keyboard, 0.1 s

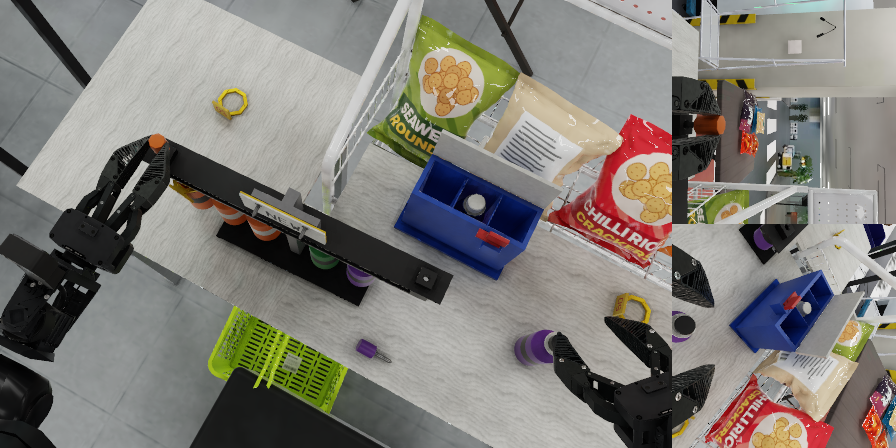R 302 766 78, -20 71 68, 96 -1 29, 61. L -231 744 306, 48 0 88, 88 0 -48, 20. Camera 975, 0 96 26, 100 0 0

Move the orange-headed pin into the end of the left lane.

L> f2 x12
